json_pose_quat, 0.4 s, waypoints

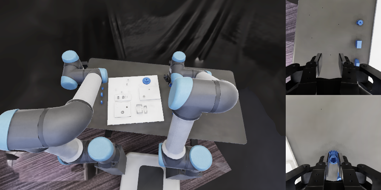R 533 -129 56, 0 0 -100, -10 -100 0, 14. L 399 447 143, 0 0 -100, 17 -99 0, 28. Camera -151 37 1080, 48 3 -87, 8 -100 1
{"right": {"position": [0.533, -0.129, 0.056], "rotation": [0.002, 0.999, -0.050, 0.002], "gripper": 0.014}, "left": {"position": [0.399, 0.447, 0.143], "rotation": [0.000, -0.996, -0.085, -0.002], "gripper": 0.028}}

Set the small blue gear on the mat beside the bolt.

{"right": {"position": [0.532, -0.129, 0.044], "rotation": [0.001, 0.999, -0.050, 0.000], "gripper": 0.000}, "left": {"rotation": [0.001, -0.996, -0.085, -0.002]}}
